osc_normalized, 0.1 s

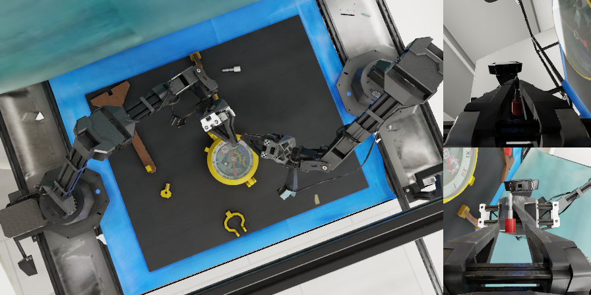R -25 -60 178, 59 75 -31, -1 39 92, 29. L -18 -19 160, -98 -16 -10, 15 -35 -93, 4. Camera -108 43 1361, 7 -2 -100, -35 -94 0

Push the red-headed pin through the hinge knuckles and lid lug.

[0.000, 0.000, 0.000, 0.000, 0.000, 0.000, -0.05, 0.000, 0.000, 0.000, 0.000, 0.000, 0.000, 1.00]
